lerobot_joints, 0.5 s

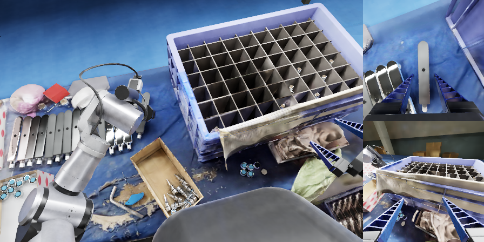R joints 74 -51 -52 -125 10 -42 -10, 250 -410 233, 89 38 -24, 39 -92 1, 103. L joints -60 28 -34 -81 39 80 65, 540 67 38, 47 -19 -86, -36 -93 0, 58. Camera 143 15 744, 42 -11 -90, -25 -97 0
{"right_j1.pos": 74.5, "right_j2.pos": -51.4, "right_j3.pos": -52.1, "right_j4.pos": -125.4, "right_j5.pos": 10.3, "right_j6.pos": -41.9, "right_j7.pos": -9.6, "right_grip.pos": 100, "left_j1.pos": -59.6, "left_j2.pos": 28.5, "left_j3.pos": -33.9, "left_j4.pos": -81.5, "left_j5.pos": 38.9, "left_j6.pos": 80.5, "left_j7.pos": 65.0, "left_grip.pos": 56}

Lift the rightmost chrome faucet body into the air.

{"right_j1.pos": 74.5, "right_j2.pos": -51.4, "right_j3.pos": -52.1, "right_j4.pos": -125.4, "right_j5.pos": 10.3, "right_j6.pos": -41.9, "right_j7.pos": -9.6, "right_grip.pos": 100, "left_j1.pos": -58.8, "left_j2.pos": 27.7, "left_j3.pos": -34.6, "left_j4.pos": -79.4, "left_j5.pos": 38.1, "left_j6.pos": 78.1, "left_j7.pos": 65.7, "left_grip.pos": 56}
